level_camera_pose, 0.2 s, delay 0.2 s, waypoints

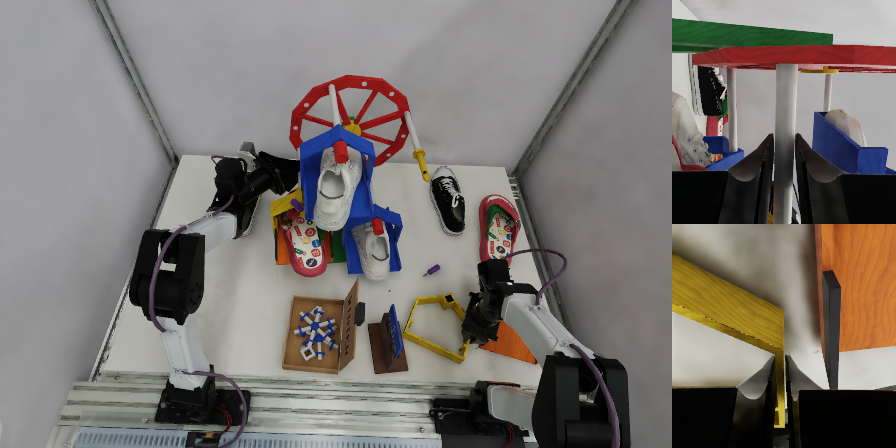R 351 907 293, 6 99 14, 90 1 -43, 5. L -63 681 640, 73 -1 68, -4 -100 3, 14. Camera 931, 2 82 57, 100 -3 0
R588727323506599514590501457005 L484670410573499568496400503014

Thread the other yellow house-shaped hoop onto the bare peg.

R587709327510596524591501458000 L485670410573499568495400504000
